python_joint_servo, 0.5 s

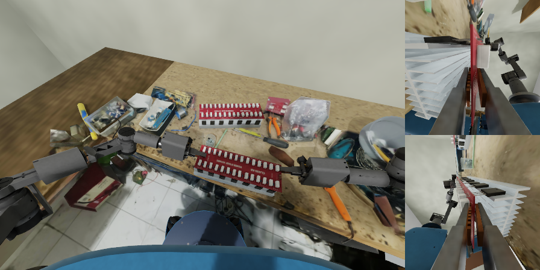R joints -16 3 -103 -8 -56 153, 364 -275 79, 19 94 -27, -7 -26 -96, 4. L joints 12 67 -61 20 -57 -160, 417 9 78, -19 -96 -22, -7 -21 98, 8. Base. Head 0 56. Camera 187 -2 554, 56 2 -83, 2 -100 -1
right.servo_j([-0.283, 0.059, -1.793, -0.146, -0.980, 2.666])
right.gripper.move(0.004)
left.servo_j([0.210, 1.169, -1.062, 0.345, -1.002, -2.786])
left.gripper.move(0.008)
base.move(0.000, 0.000, 0.000)
head.move(0.000, 0.980)

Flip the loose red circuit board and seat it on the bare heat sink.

right.servo_j([-0.290, 0.065, -1.789, -0.157, -0.971, 2.668])
right.gripper.move(0.000)
left.servo_j([0.219, 1.170, -1.060, 0.353, -0.994, -2.781])
left.gripper.move(0.000)
